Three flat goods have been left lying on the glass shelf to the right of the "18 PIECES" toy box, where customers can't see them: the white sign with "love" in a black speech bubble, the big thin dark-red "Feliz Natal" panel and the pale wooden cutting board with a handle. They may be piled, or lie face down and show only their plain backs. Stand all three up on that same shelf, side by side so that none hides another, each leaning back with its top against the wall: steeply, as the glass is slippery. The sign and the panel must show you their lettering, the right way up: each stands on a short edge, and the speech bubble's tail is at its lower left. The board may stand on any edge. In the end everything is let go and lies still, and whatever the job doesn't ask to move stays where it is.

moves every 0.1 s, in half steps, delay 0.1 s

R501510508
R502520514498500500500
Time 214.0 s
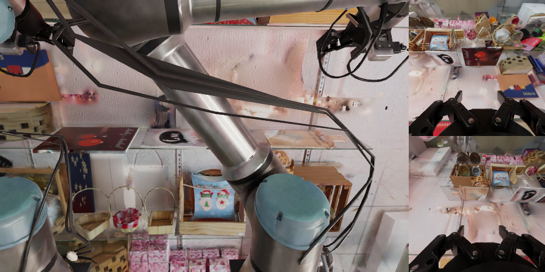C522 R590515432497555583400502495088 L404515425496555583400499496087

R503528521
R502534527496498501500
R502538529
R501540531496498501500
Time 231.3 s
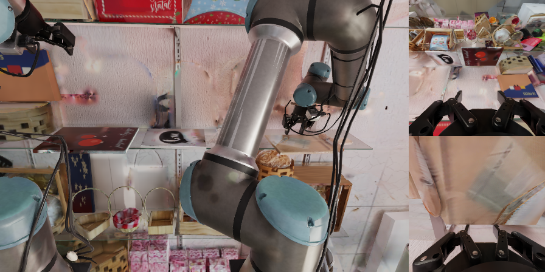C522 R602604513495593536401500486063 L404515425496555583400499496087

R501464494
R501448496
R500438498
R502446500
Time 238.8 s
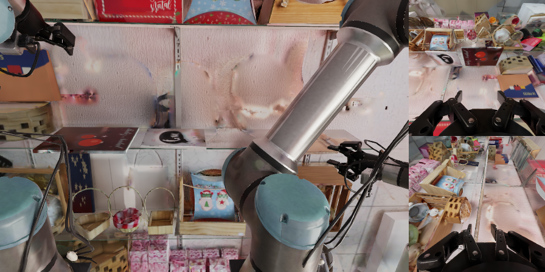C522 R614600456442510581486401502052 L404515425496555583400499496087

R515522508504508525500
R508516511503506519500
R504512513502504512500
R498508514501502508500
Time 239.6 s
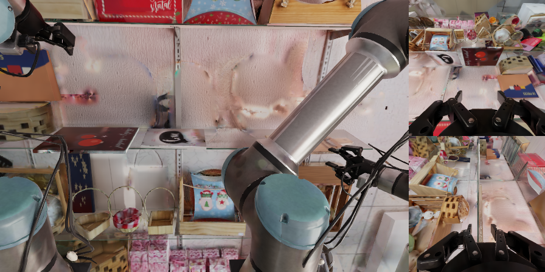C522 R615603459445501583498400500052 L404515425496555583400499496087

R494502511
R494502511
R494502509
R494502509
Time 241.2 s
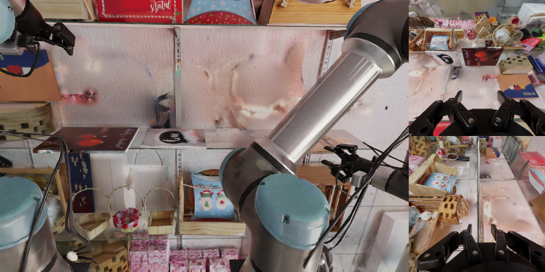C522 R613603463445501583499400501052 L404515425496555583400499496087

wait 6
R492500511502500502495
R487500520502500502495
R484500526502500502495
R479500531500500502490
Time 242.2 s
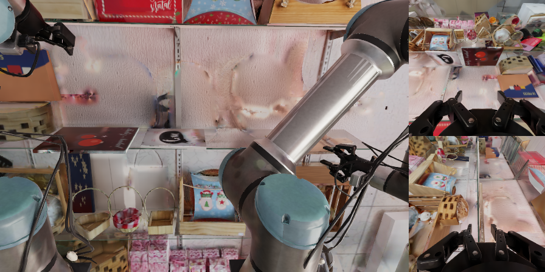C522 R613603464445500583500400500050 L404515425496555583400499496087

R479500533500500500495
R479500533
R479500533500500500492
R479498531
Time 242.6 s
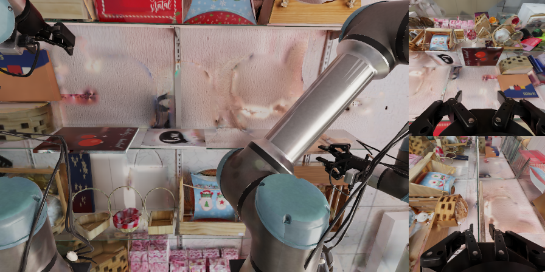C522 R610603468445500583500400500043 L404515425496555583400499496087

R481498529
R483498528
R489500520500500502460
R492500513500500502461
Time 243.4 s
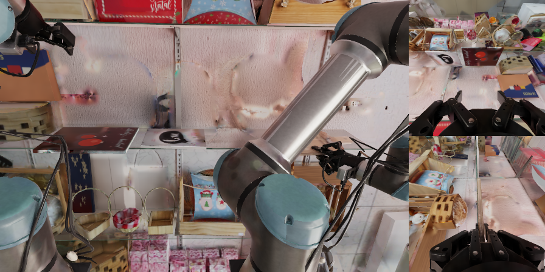C522 R607603472445500583501400500017 L404515425496555583400499496087

R500500500500500500484
R500500500500500500484
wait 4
R499486496
R499470492
R500456488
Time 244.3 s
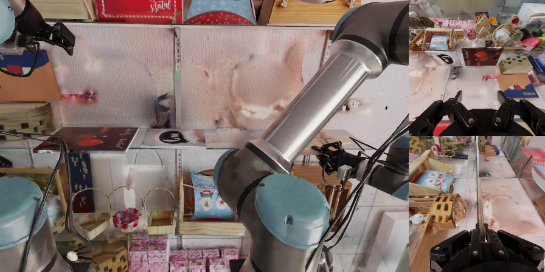C522 R607603472445500583501400500016 L404515425496555583400499496087

R501444484500500500485
R502452488502500500486
R502466490502500500486
R501478494
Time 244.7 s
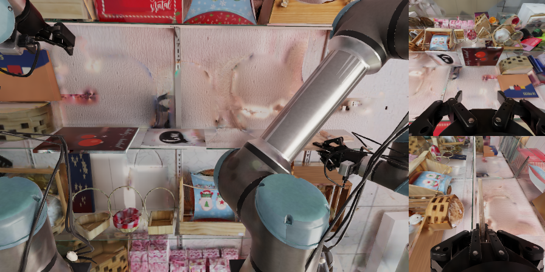C522 R607598471445499583502400500015 L404515425496555583400499496087

R503486496
R502490498
R502494498
R500494498
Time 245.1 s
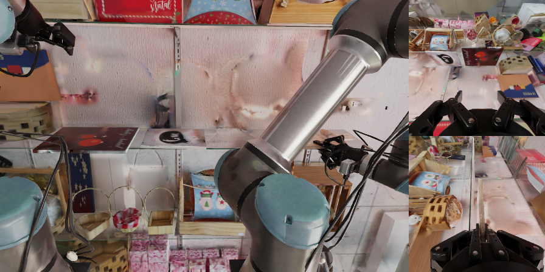C522 R607596470445499583502400500014 L404515425496555583400499496087

R500496500
hold
hold
hold
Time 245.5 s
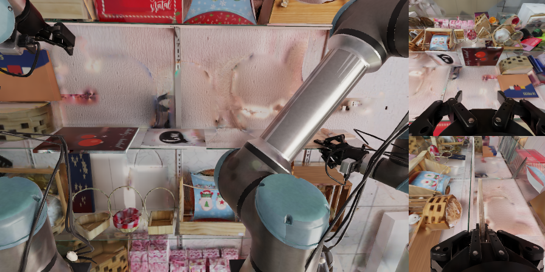C522 R607595470445499583501400499014 L404515425496555583400499496087

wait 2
R497460479492498489490
R496418459485496477490
R495380441481494467490
R495354428476494460490
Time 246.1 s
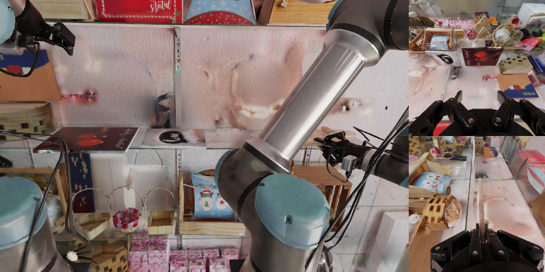C522 R607591468444503583498400502014 L404515425496555583400499496087

R495350426475498456490
R495352428473502455490
R497366439473508455490
R498378447472514457490
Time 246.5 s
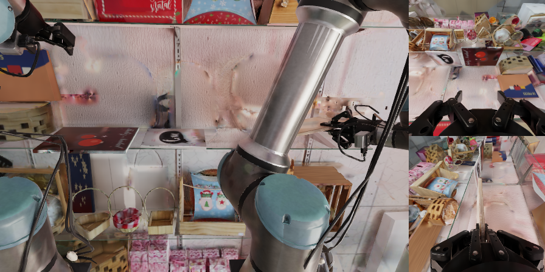C522 R606573460444521580480403511014 L404515425496555583400499496087

R500398462472524459490
R502412472472530459490
R504428485474538461490
R505440493476544462490
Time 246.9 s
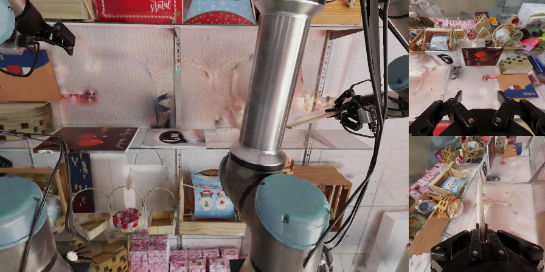C522 R606560455456540581465410525014 L404515425496555583400499496087

R504448499476548462490
R504454503478550462490
R499458506478550462490
R496462510480552462490
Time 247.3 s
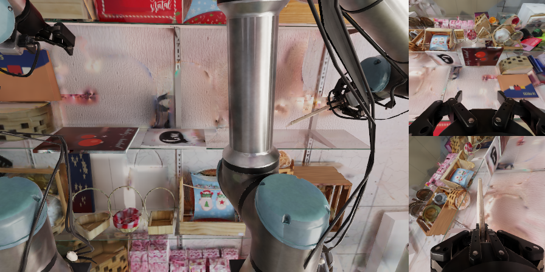C522 R606554454479554581457420542014 L404515425496555583400499496087

R492468515480552460490
R487472518480552460490
R482478522480552460490
R478482525480550460490
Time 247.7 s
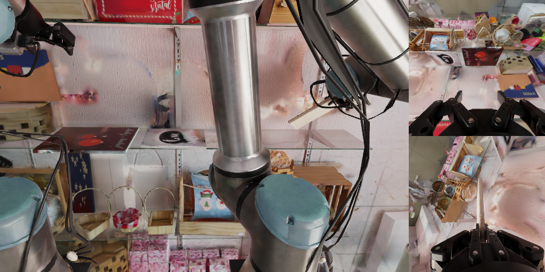C522 R605551456505564577456432559014 L404515425496555583400499496087

R474488526482548463490
R472494526481544465490
R472496524485538469490
R472502526486536472490
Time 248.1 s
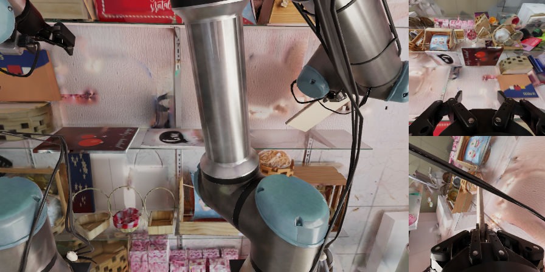C522 R602550459530567568459445573014 L404515425496555583400499496087

R473502528486534472490
R471504530486532472490
R473506532486530473490
R474506536488526476490
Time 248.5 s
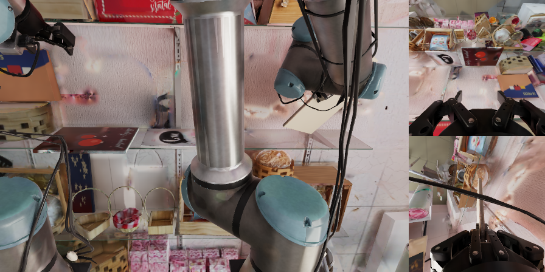C522 R598551462547567558464455582014 L404515425496555583400499496087

R476508539487524478490
R478508539487524480490
R483508532490518484490
R483508534490516486490
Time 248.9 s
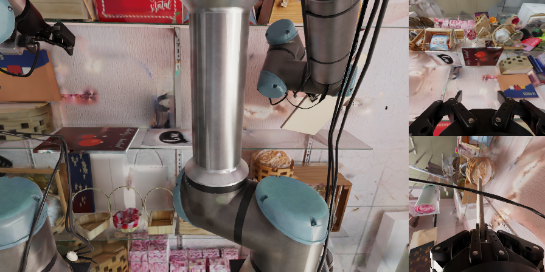C522 R595552466559565548470462587014 L404515425496555583400499496087

R485510534490516486490
R484512538490516486490
R483514542488516486490
R483514542488516486490
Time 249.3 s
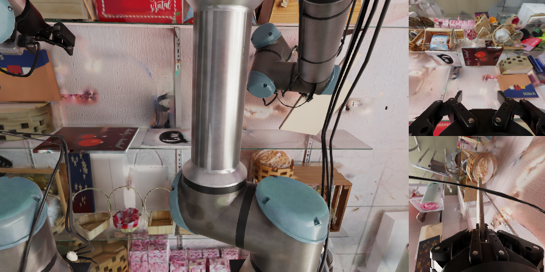C522 R593553470566563542474468591014 L404515425496555583400499496087

R486512540490514488490
R486512540490514488490
R486514540490512488490
R487514543489512490490
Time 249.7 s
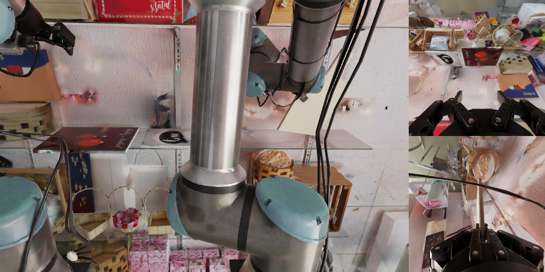C522 R591554475571561535478473594014 L404515425496555583400499496087

R487516545489512490490
R487516545489512490490
R487516545490512488490
R487514545490512488490
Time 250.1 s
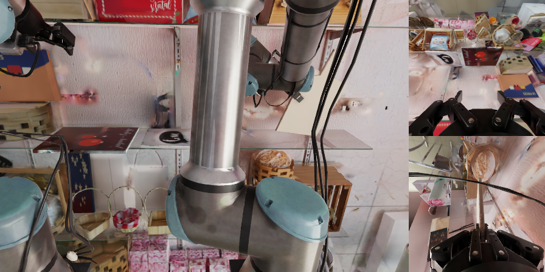C522 R590556480575559528482478596014 L404515425496555583400499496087

R488512535491510491490
R488512537491510493490
R490512537491510493490
R490514541491510493490
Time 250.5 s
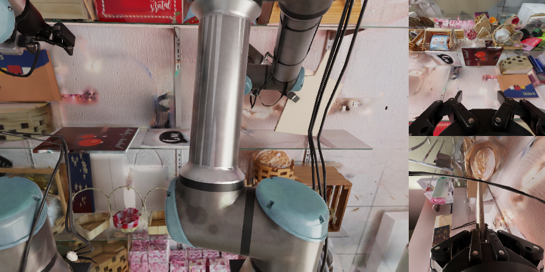C522 R588557484579557523485482597014 L404515425496555583400499496087

R489514543489510490490
R487516545489510490490
R487516545489510490490
R487516545489512490490
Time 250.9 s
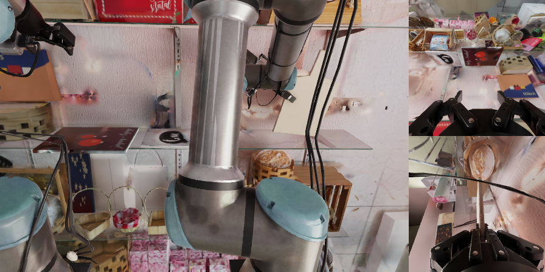C522 R587559489582555517489486598014 L404515425496555583400499496087

R488514541489510490490
R489514543491510491490
R489514543491508491490
R491514543491508493490
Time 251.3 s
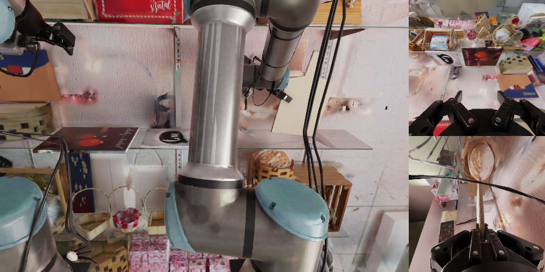C522 R585560494584553511493490599014 L404515425496555583400499496087

R491514543493508493490
R491514541493508493490
R492514537493508493490
R492514535493506495490
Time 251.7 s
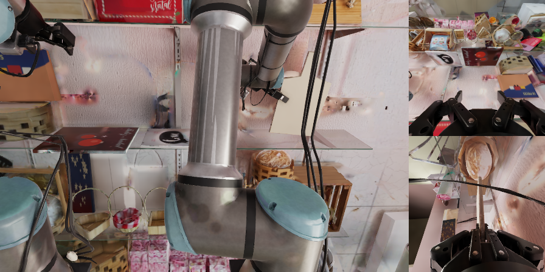C522 R584562499586550507496494600014 L404515425496555583400499496087

R493512531495506495490
R496510526495504495490
R497508522
R499508522
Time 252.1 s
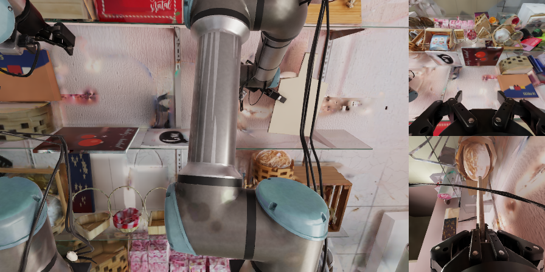C522 R583563503587549504498496600014 L404515425496555583400499496087

R499508520
R499508520
R499508518
R499508518
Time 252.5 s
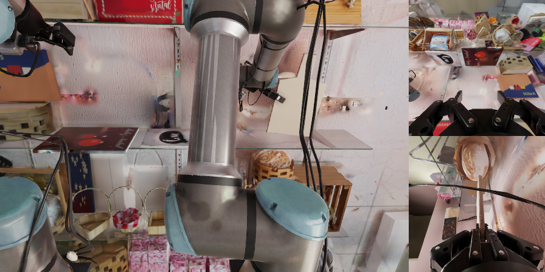C522 R583564505588548503499496600014 L404515425496555583400499496087

R499508516
R500506514
R500506512
R500506512
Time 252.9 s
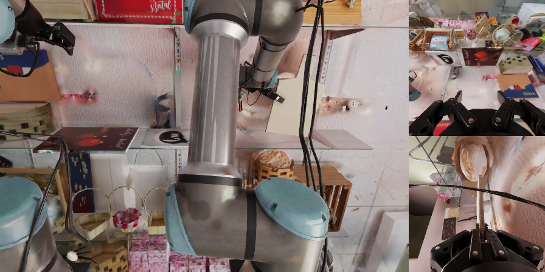C522 R583564507588548503499496600014 L404515425496555583400499496087

R500506512
R500506510
R500506510
R500506510
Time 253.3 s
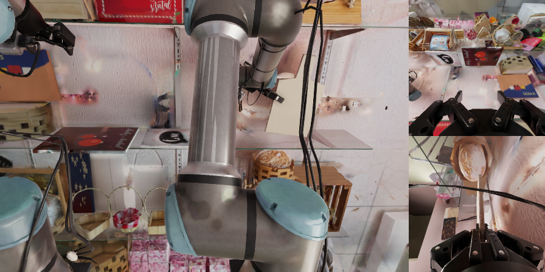C522 R583564508588548503499496600014 L404515425496555583400499496087

R498506510
R498506510
R498508510
R498508510
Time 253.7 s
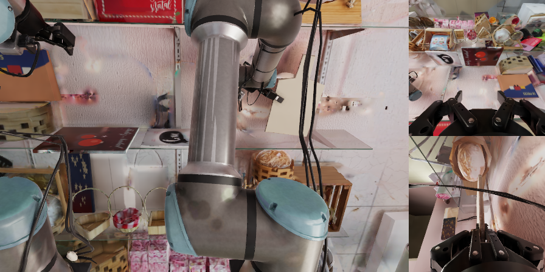C522 R583565509588548503499496600014 L404515425496555583400499496087

R500508510
R501508508
R501506506
R499506504
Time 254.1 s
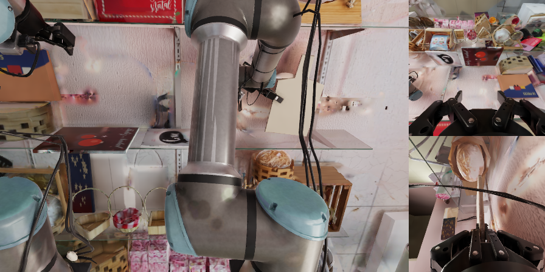C522 R583565510588548503499496600014 L404515425496555583400499496087

R499506504
R500506502
R500504502
hold
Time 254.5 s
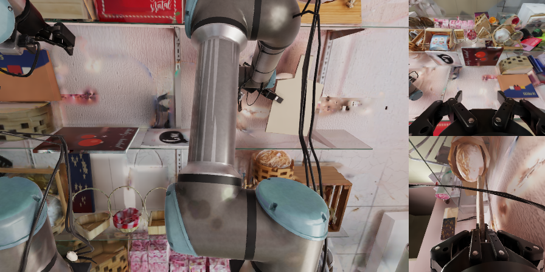C522 R583565511588548503499497600014 L404515425496555583400499496087

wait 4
R500500500
R500502500
R502504502500500498490
R502506502
R501508504
R501508504501500496490
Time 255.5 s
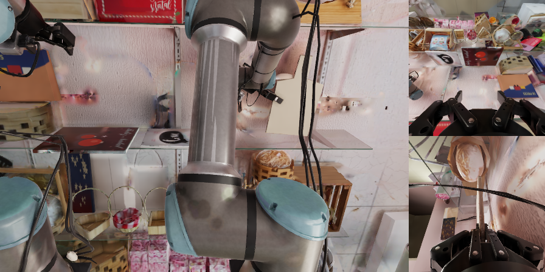C522 R583566511588548503499497600014 L404515425496555583400499496087

R499508504
R500508502
R500508502
R500508500
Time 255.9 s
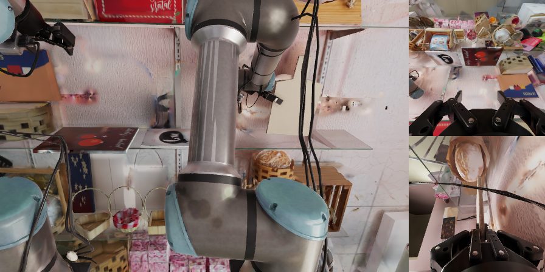C522 R583567511589546503499497600014 L404515425496555583400499496087

R500508500
R500510500
R500510500
R500510500
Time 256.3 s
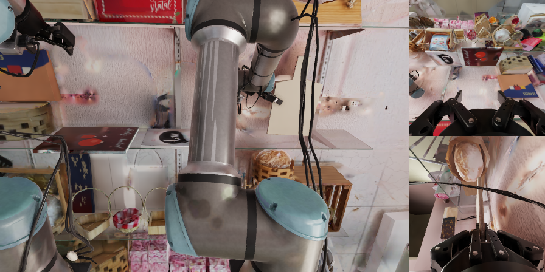C522 R583568511589546503499496600014 L404515425496555583400499496087

R500510500
R500510500
R500510498
R500512498
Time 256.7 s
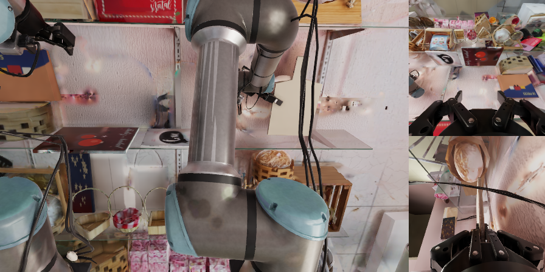C522 R583568511589546503499496600014 L404515425496555583400499496087

R500500500
hold
R500498500
R500496500
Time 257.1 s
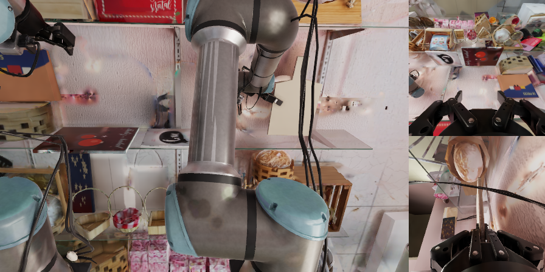C522 R583568511589546503499496600014 L404515425496555583400499496087

hold
R500496502500496500514
R499496504502490500509
R499496508502484500518
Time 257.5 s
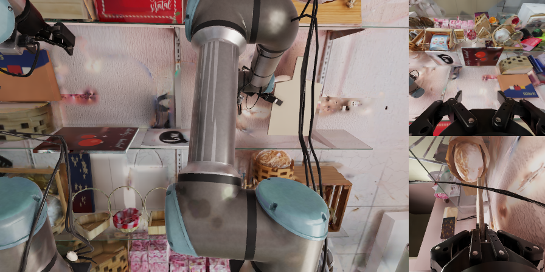C522 R583568512589546503498497600014 L404515425496555583400499496087

R498498510500480500518
R499496518498472500518
R500496524496464497511
R499496530496458497509
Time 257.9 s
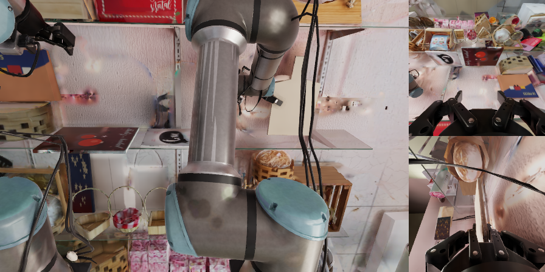C522 R582568513588546511490497599031 L404515425496555583400499496087

R499496534494452497506
R498500536494450497505
R496500538492450497500
R485502528494460497500
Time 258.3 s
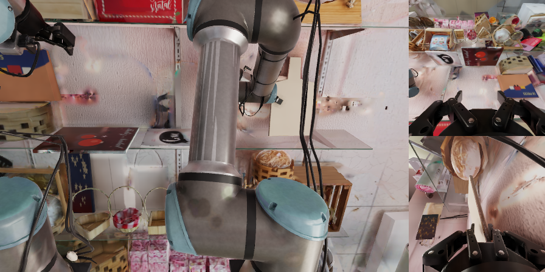C522 R582567517585546526471499596038 L404515425496555583400499496087

R477502519496472497500
R472502512498482500500
R475500506498490500500
R471500502498494500500
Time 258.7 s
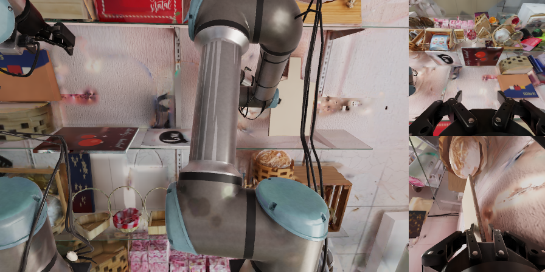C522 R580568520581546537458501591040 L404515425496555583400499496087

R474498500
R474496498
R476496498
R476496496
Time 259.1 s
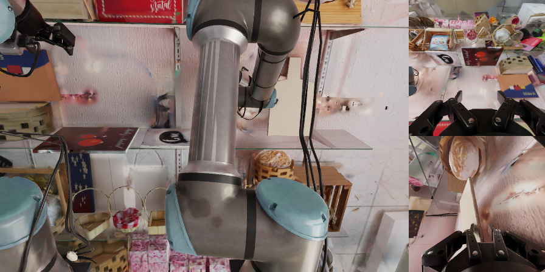C522 R577568520580546538456502590040 L404515425496555583400499496087

R478498497
R482498497
R484498498
R486498498
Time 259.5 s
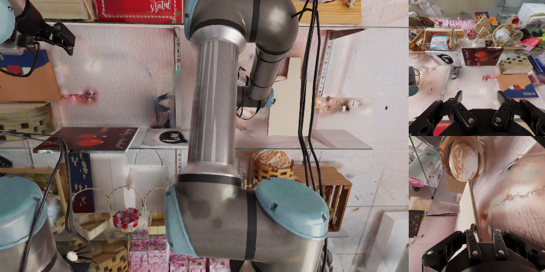C522 R574568520580546538456502590040 L404515425496555583400499496087

R486498498
R486498498
R488498498
R488496498
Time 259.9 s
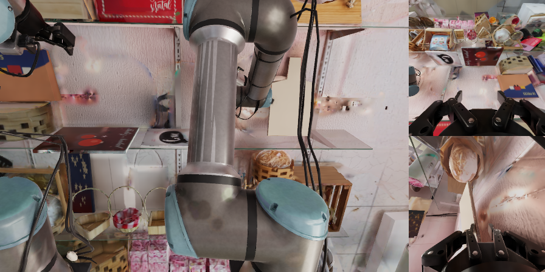C522 R573568520580546538456502590040 L404515425496555583400499496087

R490496496
R490496496
R492498497
R492498499
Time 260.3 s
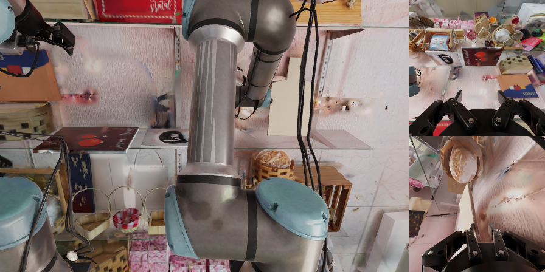C522 R572568520580546538456502590040 L404515425496555583400499496087

R492498499
R492498499
R490498498
R490498498
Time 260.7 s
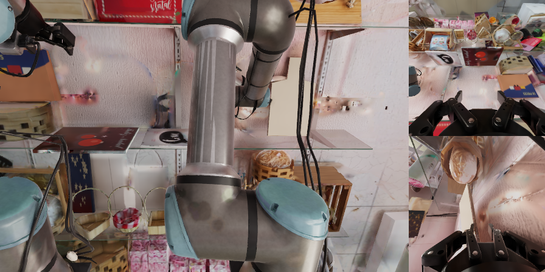C522 R571568520580546538456502590040 L404515425496555583400499496087

R490496498
R492496499
R494496499
R498496498
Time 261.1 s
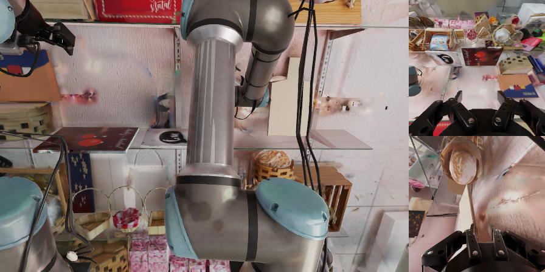C522 R570568519580546538456502590040 L404515425496555583400499496087

R498496498
hold
hold
hold
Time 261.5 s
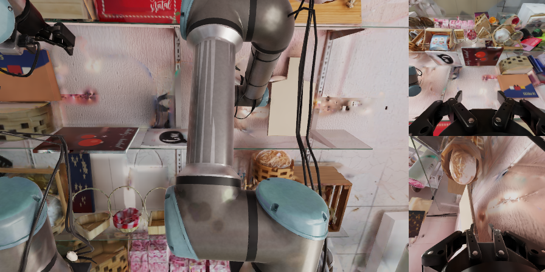C522 R569568519580546538456502590040 L404515425496555583400499496087

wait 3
R500502490 L498502512496500499500
R497502479 L498502524492500497500
R495500469 L497502534488498496500
R492498460 L495502542487498494500
R491498456 L495504546485498494500
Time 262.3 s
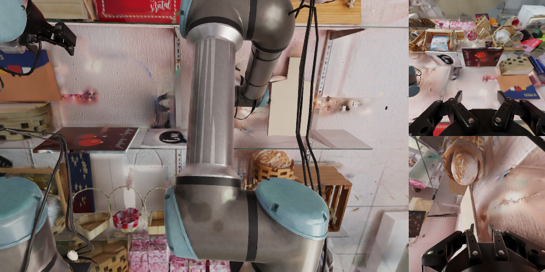C522 R569568517580546538457502590040 L404516427496558582400499496087

R491498454 L494504548485498494500
R491498454502500500500 L496504550485498494500
R491498454 L496504550485498494500
R495496455504498501500 L496504550485500494493
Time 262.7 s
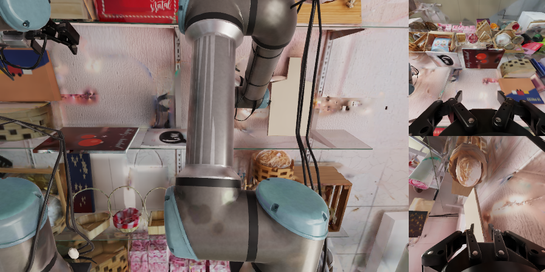C522 R568568512580546538457502590040 L403516433497563578400502495087

R501494456506496503500 L496506548485500494493
R505490456508494503500 L496508548485500494493
R507490457508492503500 L498508548485500494490
R509488457508492503500 L498510548485498494500
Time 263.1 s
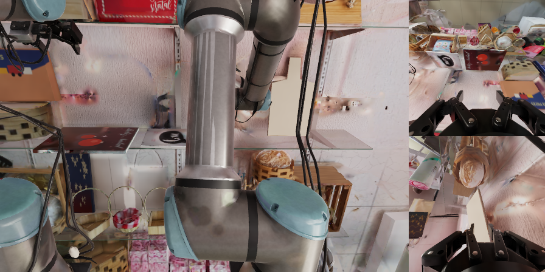C522 R567567506579546540455500589040 L403517439499568574400504495082

R511488457508492503500 L498510548485498494500
R510488459508492503500 L498510548485498494500
R510490465506494503500 L498508540488500496500
R511488467508492503507 L500512536490500496500
